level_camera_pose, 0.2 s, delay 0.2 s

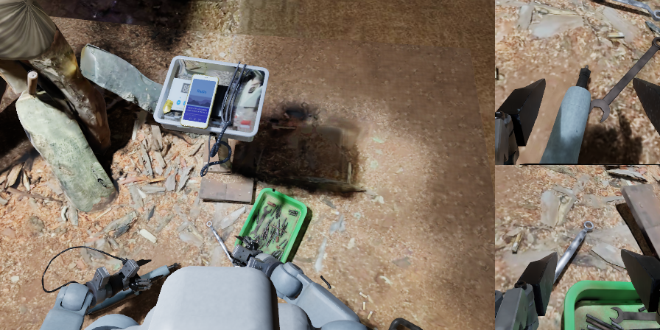R -68 1395 347, -56 64 52, 42 -32 85, 56. L -341 1438 274, 63 64 44, 67 -17 -72, 73. Camera 1545, -1 91 42, 100 1 0
R483849337444564552542468585056 L415859319563564544567483428073

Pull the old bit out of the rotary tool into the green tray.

R472854334439566544524463590047 L410866319569564535559480422072
